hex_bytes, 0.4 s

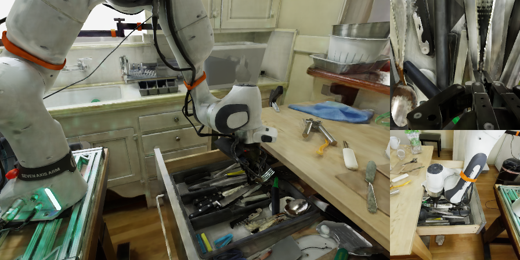R 199 496 558, 14 98 -10, -36 15 92, 7. Camera 371, 0 46 89, 100 1 0

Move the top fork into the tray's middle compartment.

81081D883800800800FFF
